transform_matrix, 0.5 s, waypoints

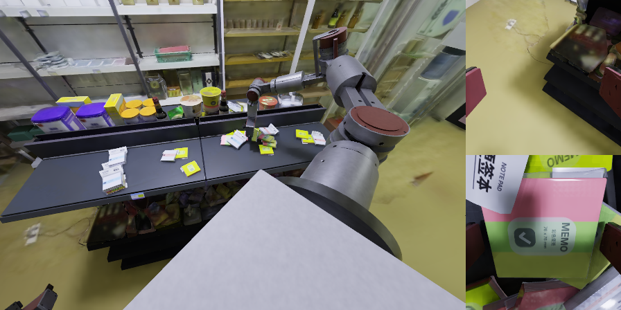R 458 -705 42, 7 -19 -98, 49 -85 20, 84. L 560 433 -93, 75 3 -66, 3 -100 -1, 84. Base. Head -49 49. Camera 38 -43 700, 44 -51 -74, -75 -67 2
right matrix: 0.871 0.488 0.065 0.458 0.491 -0.850 -0.191 -0.705 -0.037 0.198 -0.979 0.042; gripper: 0.084
left matrix: 0.655 0.033 0.755 0.560 0.014 -0.999 0.032 0.433 0.755 -0.010 -0.655 -0.093; gripper: 0.084
base: 0.000 0.000 0.000
head: -0.849 0.849

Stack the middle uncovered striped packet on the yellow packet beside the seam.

right matrix: 0.871 0.486 0.065 0.459 0.489 -0.851 -0.191 -0.706 -0.037 0.199 -0.979 0.038; gripper: 0.081
left matrix: 0.655 0.033 0.754 0.560 0.014 -0.999 0.032 0.433 0.755 -0.010 -0.656 -0.093
